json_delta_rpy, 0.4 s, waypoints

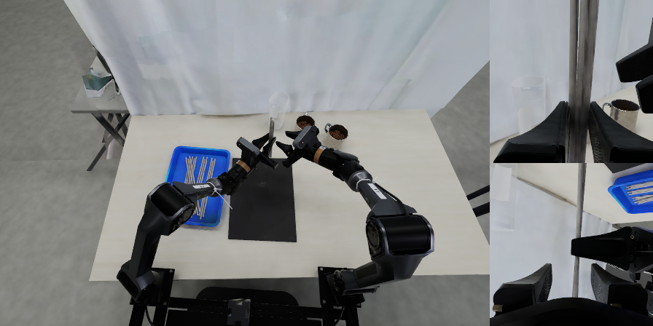R 425 -134 236, 65 66 -37, -74 67 -10, 44. L 451 -90 202, 75 -65 6, -66 -76 0, 17. Camera -39 -18 928, 48 2 -88, 0 -100 -2

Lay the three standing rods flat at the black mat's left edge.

{"right": {"position": {"x": -8.8, "y": -2.1, "z": -0.5}, "rotation": {"roll": 0.6, "pitch": 0.7, "yaw": 1.0}}, "left": {"position": {"x": -20.4, "y": 23.2, "z": -14.7}, "rotation": {"roll": 12.5, "pitch": 24.9, "yaw": 4.3}, "grip": 0.11}}
